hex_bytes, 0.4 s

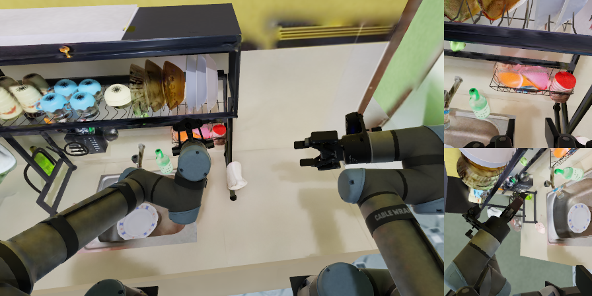R 193 495 423, -91 37 20, 39 92 7, 87. L -119 604 576, -15 60 78, 98 -4 21, 34. Camera 1261, -2 74 67, 100 3 0

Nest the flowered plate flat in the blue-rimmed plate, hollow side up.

800800800800800800000BD88F75EA5FE9109BB9D3
